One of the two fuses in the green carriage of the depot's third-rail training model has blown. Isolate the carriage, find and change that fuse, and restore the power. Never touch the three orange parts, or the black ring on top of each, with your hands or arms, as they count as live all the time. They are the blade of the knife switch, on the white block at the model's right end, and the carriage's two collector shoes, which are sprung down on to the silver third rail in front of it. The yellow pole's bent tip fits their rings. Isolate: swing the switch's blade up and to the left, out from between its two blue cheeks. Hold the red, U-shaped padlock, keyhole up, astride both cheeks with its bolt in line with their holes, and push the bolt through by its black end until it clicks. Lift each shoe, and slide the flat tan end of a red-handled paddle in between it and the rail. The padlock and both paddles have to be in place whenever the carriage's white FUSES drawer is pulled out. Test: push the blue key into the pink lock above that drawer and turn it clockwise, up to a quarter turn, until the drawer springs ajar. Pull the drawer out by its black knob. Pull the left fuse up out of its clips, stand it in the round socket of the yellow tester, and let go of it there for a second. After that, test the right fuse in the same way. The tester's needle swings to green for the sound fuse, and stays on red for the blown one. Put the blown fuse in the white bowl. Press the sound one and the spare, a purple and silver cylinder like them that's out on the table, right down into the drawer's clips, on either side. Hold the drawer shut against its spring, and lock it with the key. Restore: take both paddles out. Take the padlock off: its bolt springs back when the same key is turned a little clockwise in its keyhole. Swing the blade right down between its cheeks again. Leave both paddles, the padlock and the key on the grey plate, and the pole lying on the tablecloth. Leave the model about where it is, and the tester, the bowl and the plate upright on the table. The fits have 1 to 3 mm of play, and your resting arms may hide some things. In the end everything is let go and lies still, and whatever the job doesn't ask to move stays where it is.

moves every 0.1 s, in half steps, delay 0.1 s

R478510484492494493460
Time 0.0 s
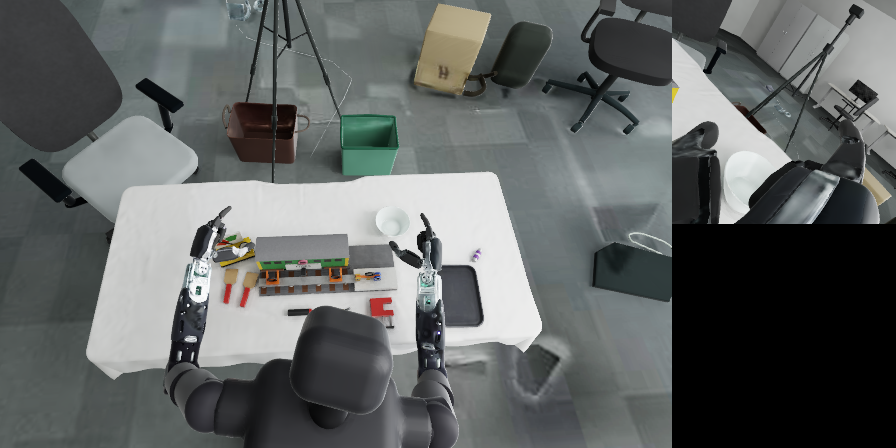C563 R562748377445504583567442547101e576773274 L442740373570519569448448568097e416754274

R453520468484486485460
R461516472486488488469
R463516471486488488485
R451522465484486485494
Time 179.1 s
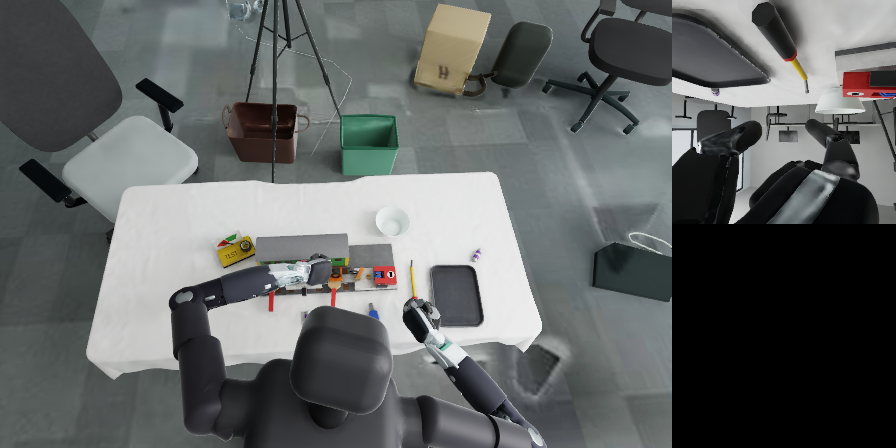C563 R573775329526547584404501528039e614742241 L492771353490583555599509505017e422727311

L501494504
L501496504
L501496504
hold
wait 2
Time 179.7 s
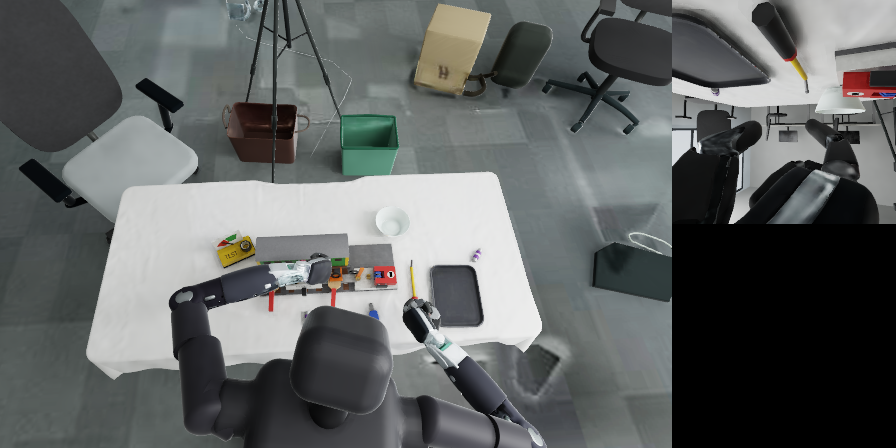C563 R573775329526547584404501528039e614742241 L492771353490583555599508505017e421727310

hold
L488482494502488489490
L474464489502476476490
L463462488502472473490
L463464488504474472490
L465464487504474472490e450478467
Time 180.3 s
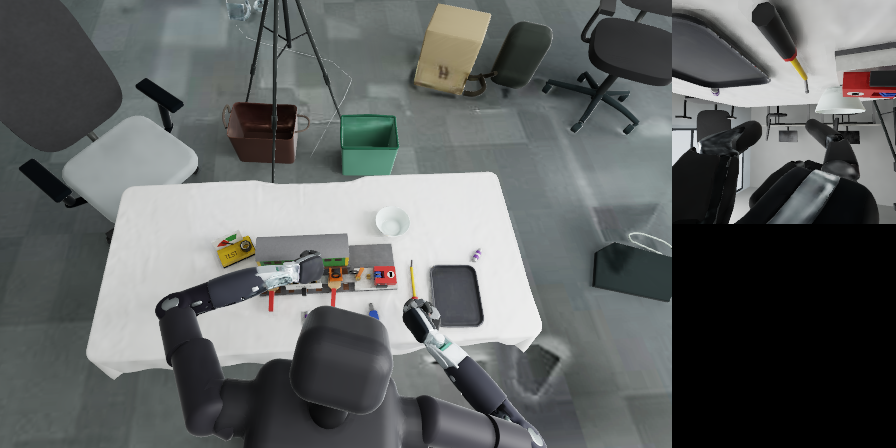C563 R573775329526547584404501528039e614742241 L487762351496582557596488524017e414725305

L463466488502474473490e453474468
L462464489503474475490
L463466488502474473490
L464468489501474472490
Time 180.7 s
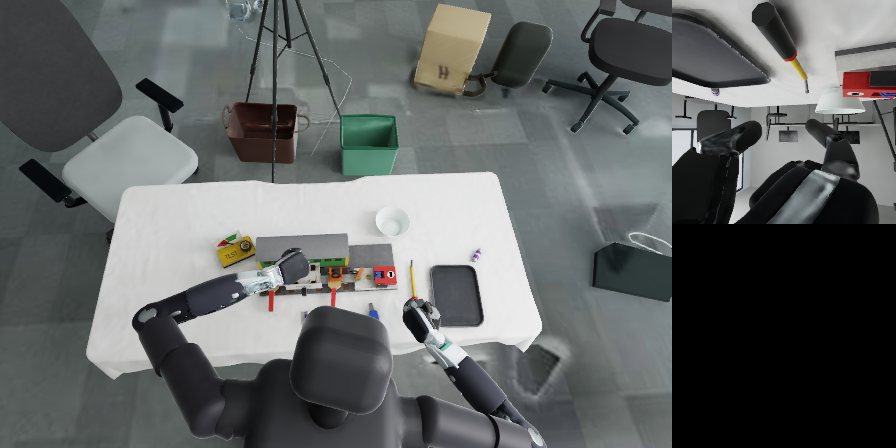C563 R573775329526547584404501528039e614742241 L480754349502581558586468541017e405722298

L463468491501474472490
L461470492501474474490e466478458
L461472492499474473490e467476457
L459472496501476472490
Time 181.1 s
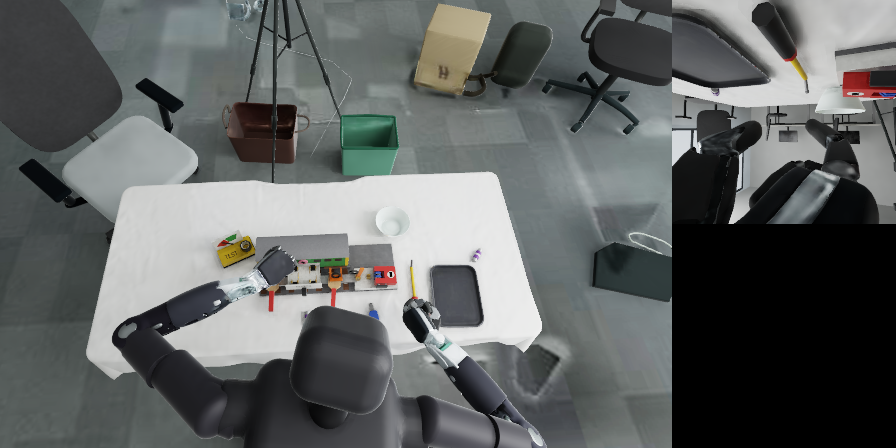C563 R573775329526547584404501528039e614742241 L473747348508580560567451556017e398720289

L459476496501476472490
L458480497501474472490
L458480497498474471490
L457484500497476470490
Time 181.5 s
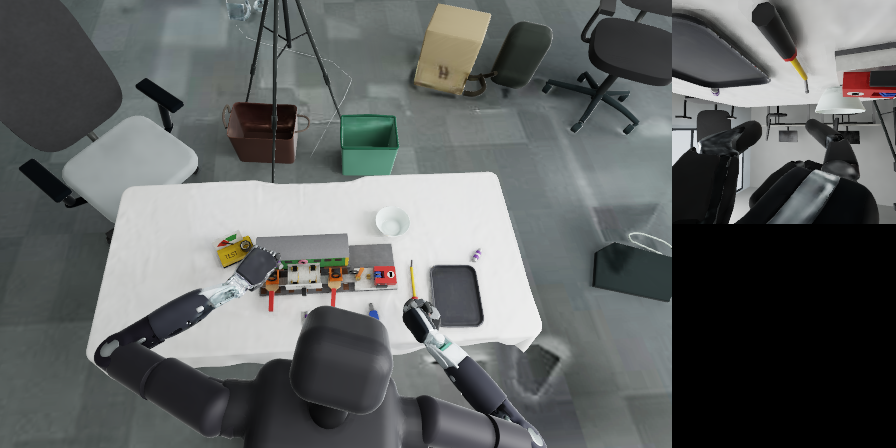C563 R573775329526547584404501528039e614742241 L466742348513577563547439564017e394718280

L455486504500478470490
L452492506499478468490
L452496509496478468490
L449504516495480466490
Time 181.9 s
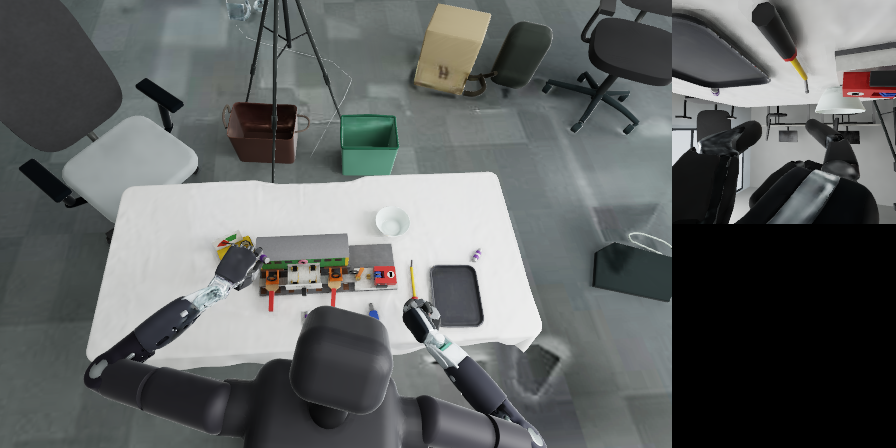C563 R573775329526547584404501528039e614742241 L457738349521573565521432570017e391720271

L449510521496480465490
L453516523495480466490
L457520525496480468490
L462524526496478468490
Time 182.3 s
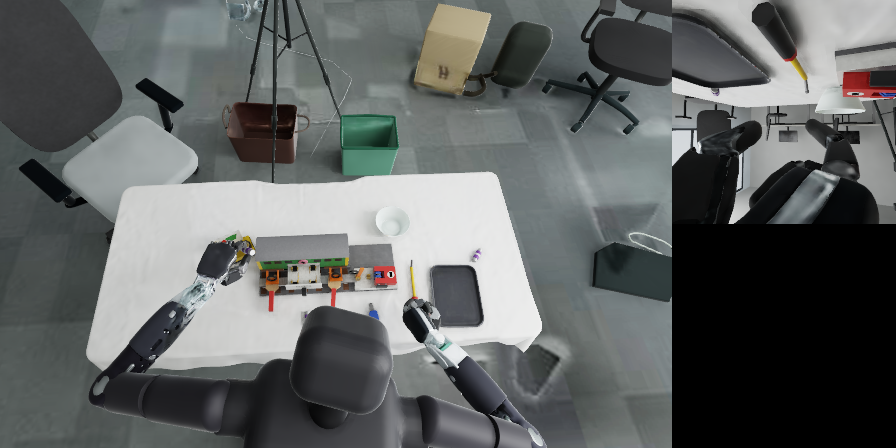C563 R573775329526547584404501528039e614742241 L446740355530568567490432573017e393728264

L467528525495476466490
L472530526495476466490
L475532527494476469490
L481534527494474469490
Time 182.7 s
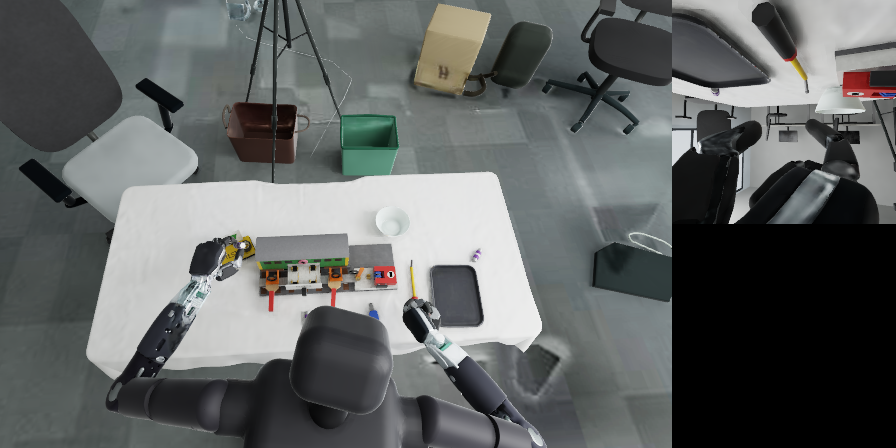C563 R573775329526547584404501528039e614742241 L440745360533564569466440572017e397736263

L483536528494474469490
L489540528494474472490
L492542529494474472490
L499546528494474472490
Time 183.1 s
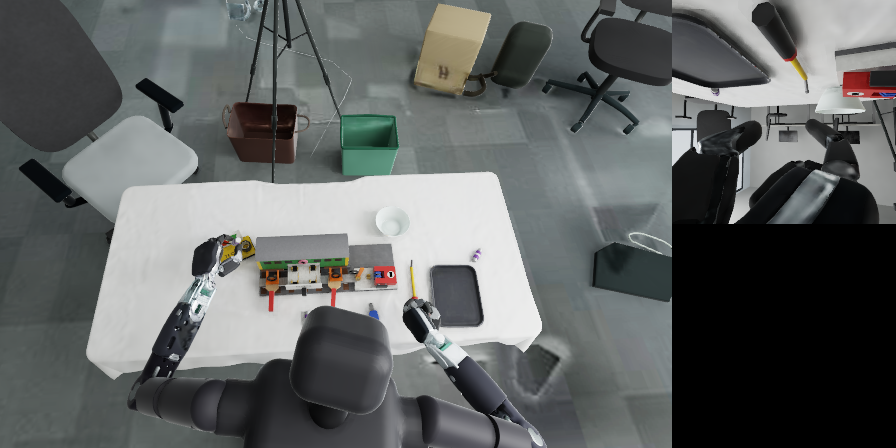C563 R573775329526547584404501528039e614742241 L436754366532560573438454564017e406747265

L499548528494472472490
L502548529493474470490
L502548529494474472490
L502548529494472472490
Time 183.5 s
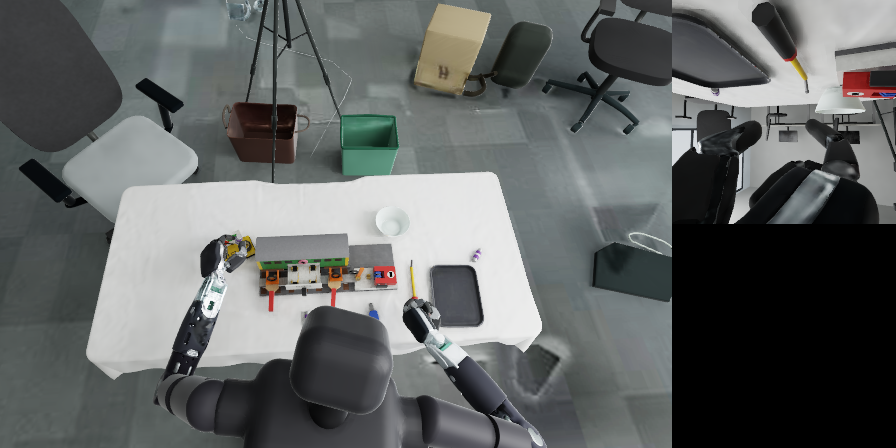C563 R573775329526547584404501528039e614742241 L435765372528558577419472551017e416756268

L503548528494472472490
L504544525495476474490
L504538522496482478490
L503530518495484484490
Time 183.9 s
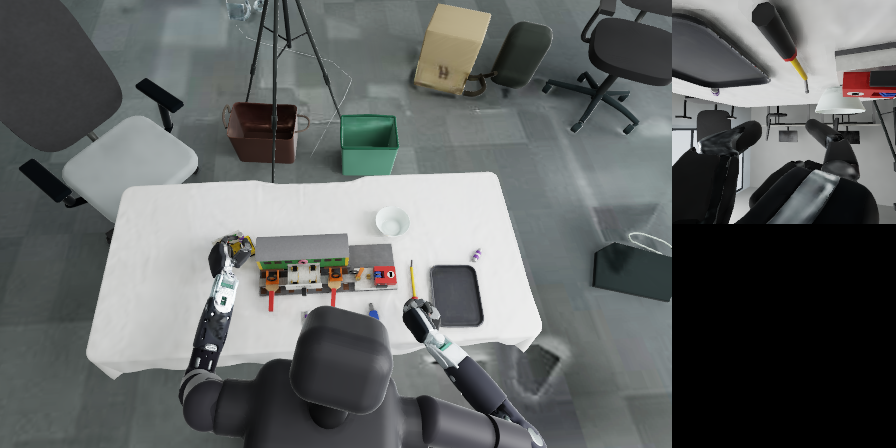C563 R573775329526547584404501528039e614742241 L435774377525556579407489536017e425761272

L503516510498490491490
L504514505
L501518502500498497490
L501518502
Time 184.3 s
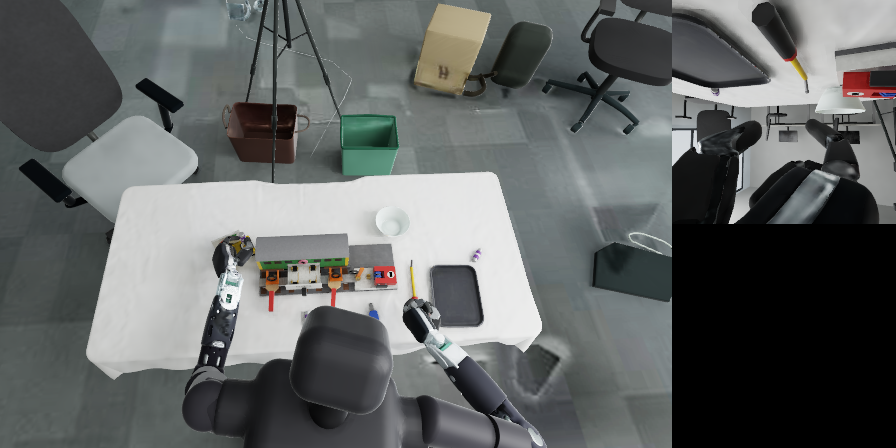C563 R573775329526547584404501528039e614742241 L436777379523556580406493532017e429762273

L501514502500498497490
L500512503
L501512502499498498490
L501510502
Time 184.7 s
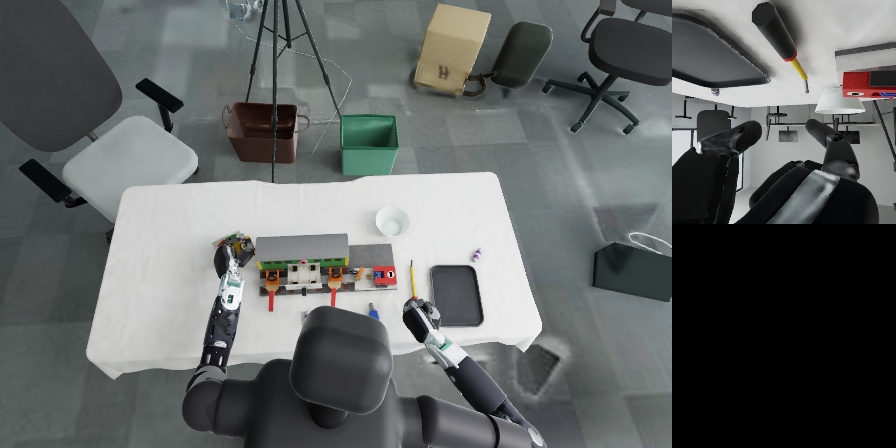C563 R573775329526547584404501528039e614742241 L436781379523556580405495531017e431763274

L501510502500498497490
L501506502
hold
hold
